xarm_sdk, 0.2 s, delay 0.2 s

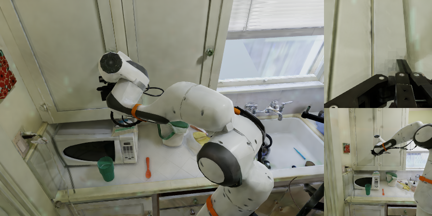R 669 21 591, 72 -32 -62, 41 91 1, 0. Camera -132 365 1077, 62 -49 -61, -62 -78 0
arm.set_servo_cartesian([668.6, 21.0, 590.8, 179.0, 51.9, 155.1])
arm.set_gripper_position(3)

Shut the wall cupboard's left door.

arm.set_servo_cartesian([665.2, 20.6, 589.9, 179.9, 51.8, 155.5])
arm.set_gripper_position(0)
